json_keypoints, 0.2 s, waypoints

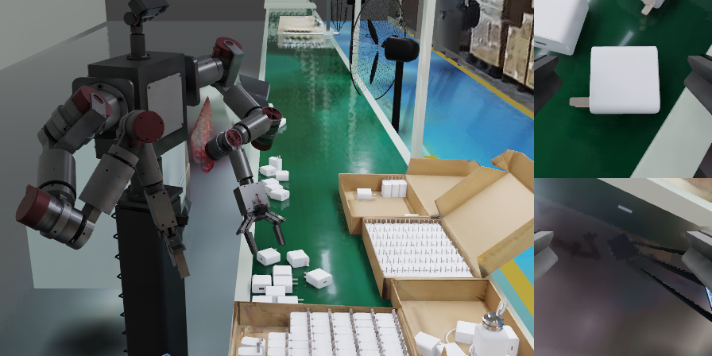R 312 -473 157, 28 -1 -96, 63 -75 20, 82. L 381 -72 36, 46 -34 -82, -59 -81 0, 82. Camera 941 -1613 857, -32 88 -34, 94 35 0
{"right": {"points": [278.0, -471.5, 272.2, 279.6, -434.7, 147.1, 344.3, -511.2, 167.1]}, "left": {"points": [325.4, -31.2, 133.6, 351.1, -113.0, 35.5, 411.1, -31.0, 35.5]}}

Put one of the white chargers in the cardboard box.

{"right": {"points": [277.9, -471.6, 272.2, 279.6, -434.8, 147.1, 344.3, -511.4, 167.2]}, "left": {"points": [326.9, -31.6, 130.9, 352.2, -113.8, 33.0, 412.4, -32.0, 32.7]}}
